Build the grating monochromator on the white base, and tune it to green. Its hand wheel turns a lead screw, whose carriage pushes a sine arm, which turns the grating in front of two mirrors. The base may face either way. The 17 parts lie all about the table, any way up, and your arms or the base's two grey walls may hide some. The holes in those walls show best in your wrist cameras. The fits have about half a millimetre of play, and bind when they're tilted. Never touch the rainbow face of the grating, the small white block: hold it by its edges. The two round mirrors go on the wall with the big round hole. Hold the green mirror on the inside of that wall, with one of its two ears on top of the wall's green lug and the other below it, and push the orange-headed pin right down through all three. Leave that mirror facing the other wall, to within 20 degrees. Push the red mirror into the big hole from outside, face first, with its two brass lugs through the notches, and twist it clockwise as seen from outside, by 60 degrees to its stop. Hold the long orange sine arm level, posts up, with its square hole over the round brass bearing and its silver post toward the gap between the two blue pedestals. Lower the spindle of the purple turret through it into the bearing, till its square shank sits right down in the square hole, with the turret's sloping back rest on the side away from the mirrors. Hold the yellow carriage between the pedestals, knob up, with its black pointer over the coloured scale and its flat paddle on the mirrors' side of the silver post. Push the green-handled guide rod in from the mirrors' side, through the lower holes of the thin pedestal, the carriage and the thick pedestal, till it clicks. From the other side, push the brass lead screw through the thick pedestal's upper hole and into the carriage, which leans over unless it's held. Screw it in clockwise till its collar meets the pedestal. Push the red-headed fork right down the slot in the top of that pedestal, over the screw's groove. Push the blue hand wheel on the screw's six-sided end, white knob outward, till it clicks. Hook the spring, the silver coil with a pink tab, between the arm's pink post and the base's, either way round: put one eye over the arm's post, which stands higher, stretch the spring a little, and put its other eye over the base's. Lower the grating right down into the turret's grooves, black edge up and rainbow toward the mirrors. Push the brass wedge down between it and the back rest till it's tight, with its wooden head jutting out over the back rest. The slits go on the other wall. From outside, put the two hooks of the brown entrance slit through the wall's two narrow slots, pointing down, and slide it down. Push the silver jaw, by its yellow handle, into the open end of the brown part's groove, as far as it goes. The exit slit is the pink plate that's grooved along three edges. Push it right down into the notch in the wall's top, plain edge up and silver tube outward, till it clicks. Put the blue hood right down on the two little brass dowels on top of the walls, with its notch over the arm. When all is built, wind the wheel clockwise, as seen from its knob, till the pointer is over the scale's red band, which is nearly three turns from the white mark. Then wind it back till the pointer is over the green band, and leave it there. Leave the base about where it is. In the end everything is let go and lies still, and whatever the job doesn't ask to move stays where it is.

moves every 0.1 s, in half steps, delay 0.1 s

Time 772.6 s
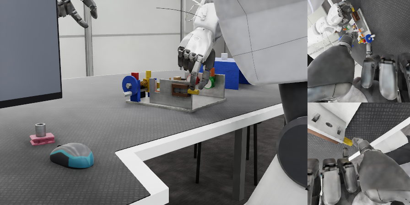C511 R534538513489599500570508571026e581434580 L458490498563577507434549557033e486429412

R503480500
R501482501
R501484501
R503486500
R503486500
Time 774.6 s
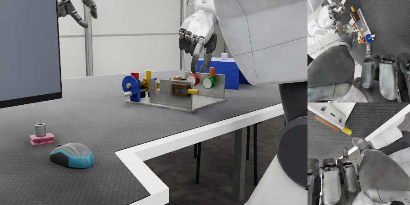C511 R535525513488599500570508571026e586426581 L458490498563577507434549557033e486429412

hold
hold
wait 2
R496500510501506499500e504500501
R480500542504520496500e513500507
R463496585509536492500e525498514
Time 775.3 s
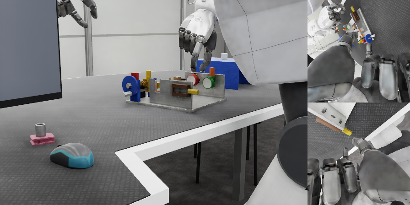C511 R534525515490599502573506568026e588425582 L458490498563577507434549557033e486429412

R459492623509552486500e538496519
R464484651506564480500e547496521
R478476665500574475500e555498524
R497464670492580472500e562500523
R515454663483580472500e566500521
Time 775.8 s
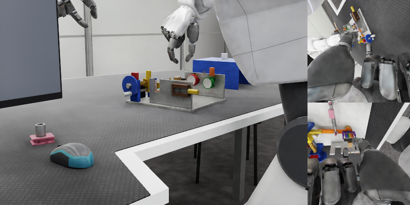C511 R523521551512599505598487518026e599425587 L458490498563577507434549557033e486429412

R529444649473580473500e569504519
R538436629463576477500e569506516
R541430606458568486500e565506512
R541426586455558491500e562506509
R537428571456548498500e554508506
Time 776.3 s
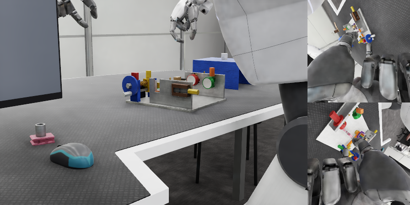C511 R529503588522589461584462461026e616425591 L458490498563577507434549557033e486429412

R532436555462538501500e545508503
R525450540472528503500e533506502
R514470523483516503500e520504500
R506490509493504501500e506502500
hold
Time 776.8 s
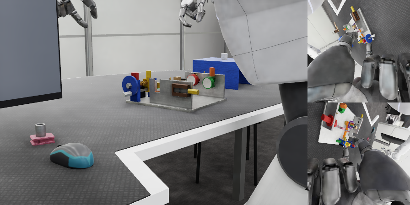C511 R535489600507575434572451452026e626427592 L458490498563577507434549557033e486429412

hold
hold
hold
L503502503e499498504
L510512513500498497500e496492510
L520526523500496494500e493486521
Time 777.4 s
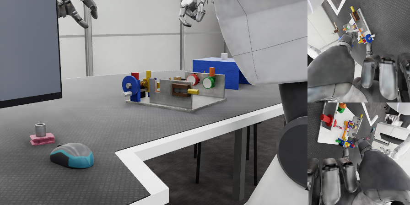C511 R535489600507575434573451452026e626427592 L458491499563577507434549557033e485428413

L530542527500496492500e490480530
L535554530499492490500e490476538
L537564526496486490500e490472547
L534574517494480491500e491468554
L527584504490474493500e491466562
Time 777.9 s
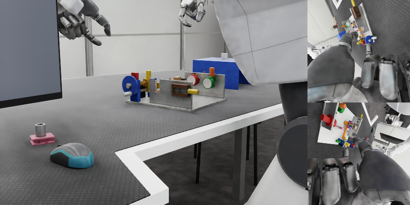C511 R535489600507575434573451452026e626427592 L466504506568572513433554550033e483422422

L514590486484468499500e494468568
L499592467479464504500e497470571
L482590445475458511500e501472575
L465584419472454520500e505474576
L447568398469454525500e510476575
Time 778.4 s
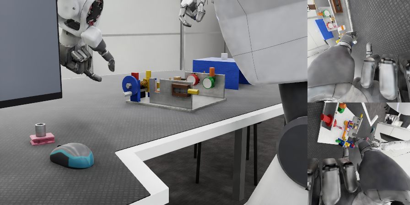C511 R535489600507575434573451452026e626427592 L466528498558578523419557514033e483414440

L434548382466456531500e511480574
L427526372465460538500e515484569
L426504368465464541500e515486564
L428484374466468539500e517490557
L435468389472472537500e515492550
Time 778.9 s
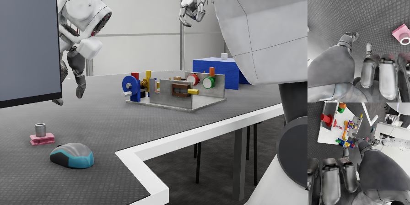C511 R535489600507575434573451452026e626427592 L448536466521597512409524466033e486409457

L447462409476478532500e514494540
L461466435482486524500e511498528
L479478462490492513500e506500517
L493492487497498506500e501500507
hold
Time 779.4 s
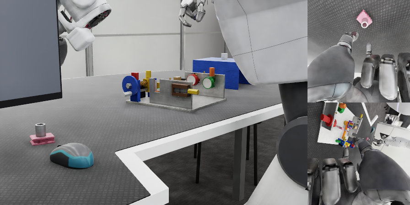C511 R535489600507575434573451452026e626427592 L438529448499600497413497451034e489408465

hold
hold
hold
L500522500e489518500
L500562500e472554497
L501572499e470560496
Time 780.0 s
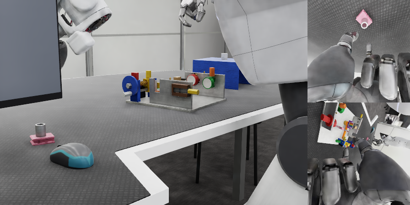C511 R535489600507575434573451452026e626427592 L438533449498600497413497451034e488410466

L503538494e486532497
L500508497
hold
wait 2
L500506500
L500514500
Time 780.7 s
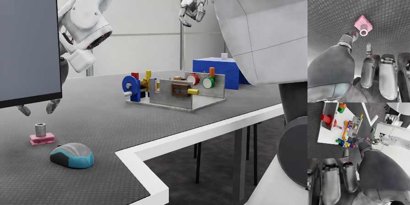C511 R535489600507575434573451452026e626427592 L438540448498600497413497451034e484418465

L501516499
L501512499
L501512501
L501512501
L501510499
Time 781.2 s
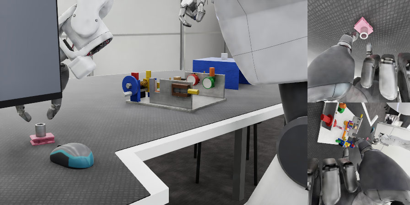C511 R535489600507575434573451452026e626427592 L438543448498600497413497451034e483421465

L501510499
L500510500
L500508500
L501506499
L501508499e501510513
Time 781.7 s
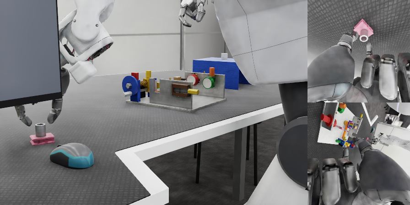C511 R535489600507575434573451452026e626427592 L438546448498600497413497451034e482423465

L499508499e500512514
L500508500
L500506500
L501506501
L500508500
